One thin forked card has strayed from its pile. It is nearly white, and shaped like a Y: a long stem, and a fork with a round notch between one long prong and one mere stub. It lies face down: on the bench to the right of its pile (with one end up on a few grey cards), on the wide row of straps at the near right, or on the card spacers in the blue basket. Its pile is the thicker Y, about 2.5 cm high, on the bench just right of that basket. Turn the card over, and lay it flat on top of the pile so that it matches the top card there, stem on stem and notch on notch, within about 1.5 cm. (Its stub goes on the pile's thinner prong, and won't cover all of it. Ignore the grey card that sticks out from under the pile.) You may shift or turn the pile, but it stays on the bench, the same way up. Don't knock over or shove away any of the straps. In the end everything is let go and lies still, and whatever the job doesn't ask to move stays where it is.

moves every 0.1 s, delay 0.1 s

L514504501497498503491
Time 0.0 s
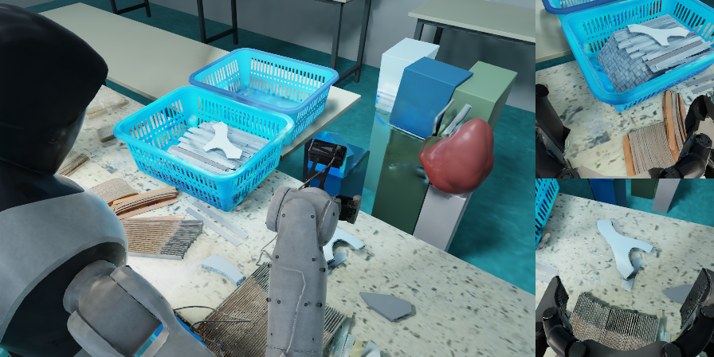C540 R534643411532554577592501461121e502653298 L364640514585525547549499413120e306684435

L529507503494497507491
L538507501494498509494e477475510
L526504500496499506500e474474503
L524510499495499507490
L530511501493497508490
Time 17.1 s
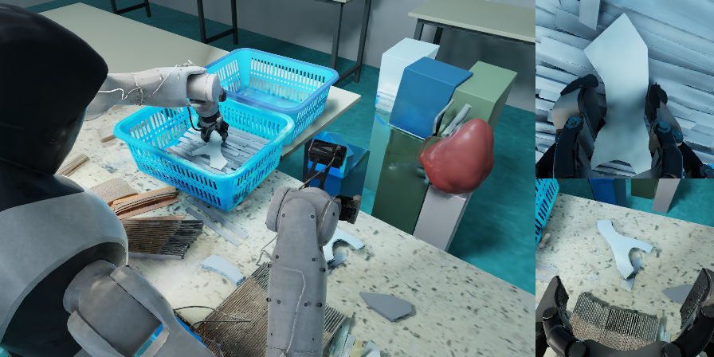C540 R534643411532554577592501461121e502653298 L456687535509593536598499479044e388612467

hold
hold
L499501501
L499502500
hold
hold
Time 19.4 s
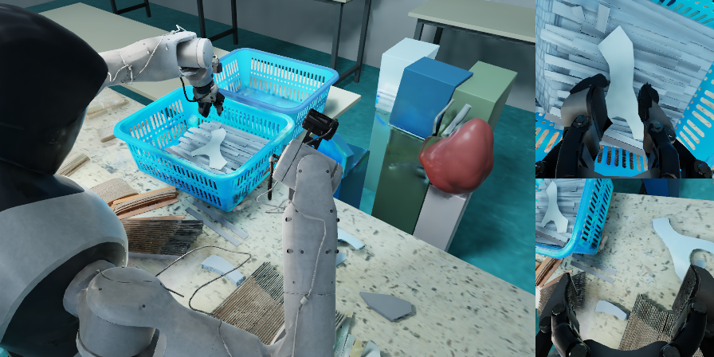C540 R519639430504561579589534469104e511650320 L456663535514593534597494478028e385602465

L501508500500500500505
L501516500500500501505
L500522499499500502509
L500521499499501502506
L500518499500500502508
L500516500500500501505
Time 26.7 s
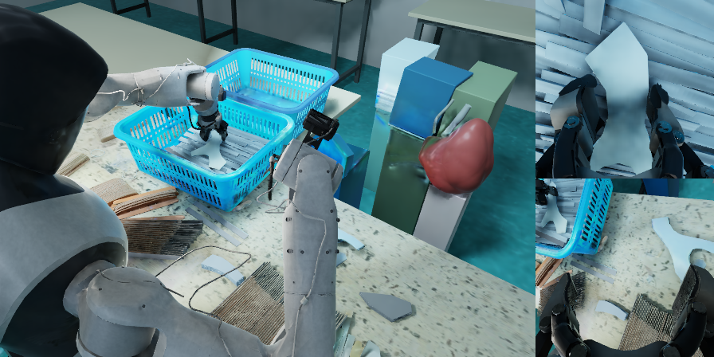C540 R519639430505561579589534469104e511650320 L455688536508593535597500477046e388613467

hold
L500500500500500500490
hold
L500500500500500500504
hold
L500499500
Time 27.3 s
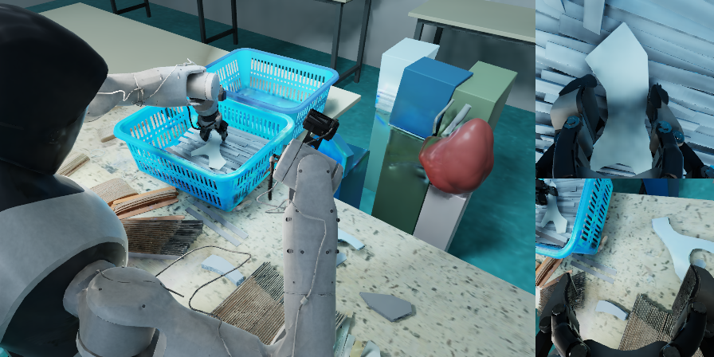C540 R519639430505561579589534469104e511650320 L455688536508593535597500477046e388613467

L500497500
L500495500
L500494501
L500492502
L500490503
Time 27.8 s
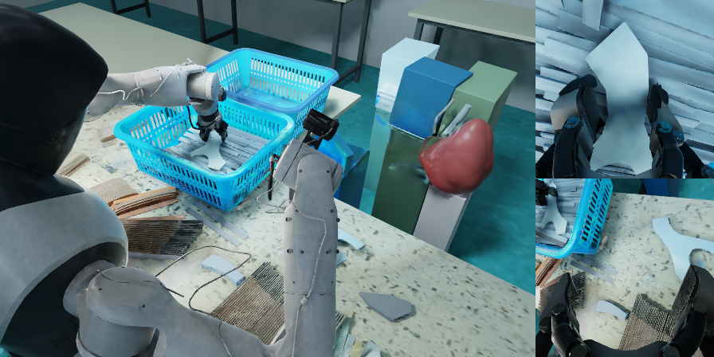C540 R519639430505561579589534469104e511650320 L455687535508594534597500477046e388613467

L500490503
L500491503
L500493503
L500495503
L500495504
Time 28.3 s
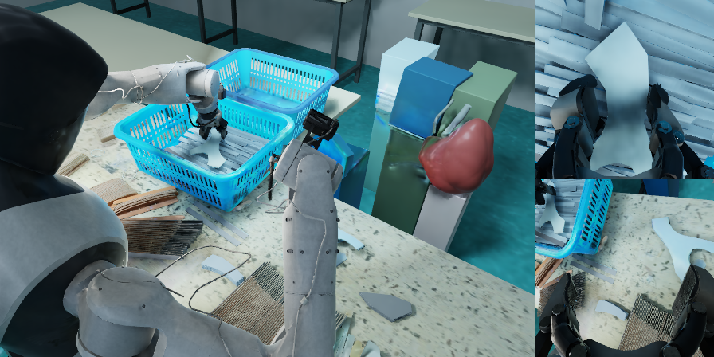C540 R519639430505561579589534469104e511650320 L455685535508594534597500477046e388612467

L500495504
L500495503
L500497502
L500498501
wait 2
R490496512502497508461 L499486500
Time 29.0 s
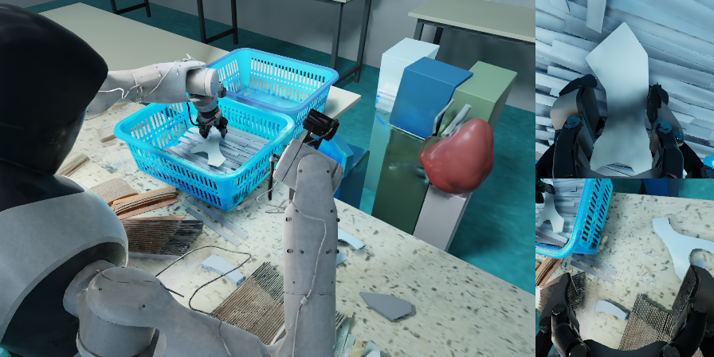C540 R519639430505561579589534469104e511650321 L455684536508593535597500477046e388611467

R481492523503495516461 L498473499
R477490528503494518474 L499466499
R477490528503493518493e503497525 L499467499
R477490528503493518500e502495522 L499467499
R481491528502495517500 L500467498501501498500
